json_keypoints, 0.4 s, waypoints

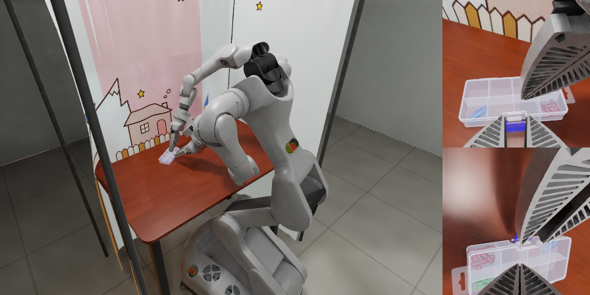R 540 -51 39, 1 51 -86, -34 81 47, 0. L 488 -48 34, 74 18 -65, 24 -97 0, 21. Base. Camera -452 791 923, 50 -66 -56, -80 -60 0
{"right": {"points": [538.1, -112.1, 142.6, 543.3, -59.4, 34.4, 536.5, -43.1, 43.9]}, "left": {"points": [398.8, -70.3, 111.3, 492.6, -68.0, 33.7, 482.8, -28.3, 33.9]}, "base": [0.0, 0.0, 0.000]}

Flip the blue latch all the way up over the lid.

{"right": {"points": [536.9, -113.4, 141.2, 541.4, -61.3, 32.7, 534.6, -45.0, 42.0]}, "left": {"points": [400.9, -69.9, 114.9, 496.9, -75.3, 37.8, 483.6, -21.1, 37.7]}}
